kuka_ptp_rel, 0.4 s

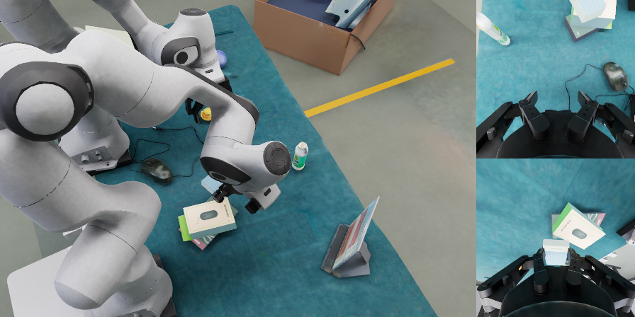R joints -45 -24 64 -162 62 122 -15, 281 -91 125, -21 41 -89, -89 -46 0, 46. L joints -13 -13 2 -167 -35 153 63, 333 158 124, 1 -27 -96, -100 -2 0, 85. Camera 113 -615 1080, 21 52 -83, 93 -36 0

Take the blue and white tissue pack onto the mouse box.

R: PTP_REL {A1 -0.22, A2 -0.40, A3 -1.55, A4 -0.65, A5 -5.72, A6 -2.56, A7 -7.44}
R: GRIP(29.7)
L: PTP_REL {A1 7.56, A2 1.59, A3 -1.39, A4 -0.05, A5 14.01, A6 1.77, A7 -6.19}
